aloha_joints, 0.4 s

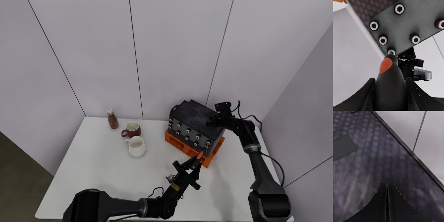R joints 5 99 -98 17 45 -24, 492 -209 265, 71 30 -64, 39 -92 -1, 0. L joints -75 101 -60 -52 -55 -109, 264 -116 235, 82 -57 4, 47 71 52, 32. Camera -66 8 901, 68 2 -74, 6 -100 3
[-1.303, 1.766, -1.042, -0.904, -0.967, -1.901, 0.32, 0.083, 1.733, -1.711, 0.295, 0.793, -0.423, 0.00]

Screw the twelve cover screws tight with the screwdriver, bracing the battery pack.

[-1.304, 1.766, -1.055, -0.921, -0.972, -1.897, 0.00, 0.082, 1.744, -1.714, 0.294, 0.813, -0.429, 0.00]
